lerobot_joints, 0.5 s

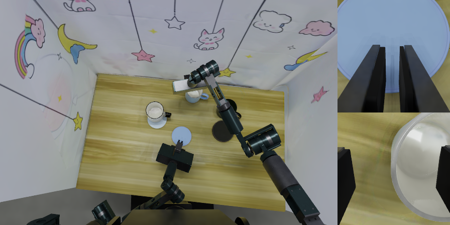R joints -35 102 62 -58 13 102 20, 586 -67 117, 17 3 -98, 18 -98 1, 45. L joints 79 106 144 94 -157 79 -33, 338 -30 35, 62 -22 -75, -35 -94 0, 7. Camera 224 25 1170, 23 0 -97, -1 -100 0
{"right_j1.pos": -35.1, "right_j2.pos": 101.6, "right_j3.pos": 62.4, "right_j4.pos": -58.3, "right_j5.pos": 13.4, "right_j6.pos": 102.0, "right_j7.pos": 20.4, "right_grip.pos": 56, "left_j1.pos": 78.8, "left_j2.pos": 106.1, "left_j3.pos": 143.8, "left_j4.pos": 94.3, "left_j5.pos": -157.0, "left_j6.pos": 79.4, "left_j7.pos": -32.5, "left_grip.pos": 9}

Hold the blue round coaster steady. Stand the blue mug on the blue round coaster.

{"right_j1.pos": -35.6, "right_j2.pos": 100.3, "right_j3.pos": 58.9, "right_j4.pos": -57.3, "right_j5.pos": 16.0, "right_j6.pos": 99.5, "right_j7.pos": 22.6, "right_grip.pos": 57, "left_j1.pos": 80.5, "left_j2.pos": 106.3, "left_j3.pos": 142.5, "left_j4.pos": 93.5, "left_j5.pos": -156.2, "left_j6.pos": 77.5, "left_j7.pos": -31.1, "left_grip.pos": 8}
